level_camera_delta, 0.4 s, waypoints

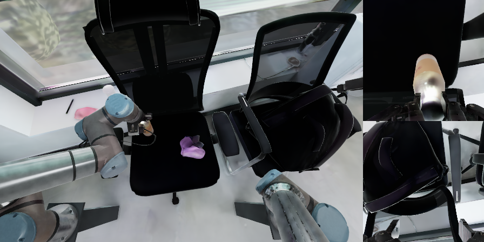R 534 349 301, 1 88 48, -100 2 -2, 88. L -207 667 360, -3 94 34, -100 0 -10, 33. Camera 950, 0 88 47, 100 0 0

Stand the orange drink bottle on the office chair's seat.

L500506500500500500467
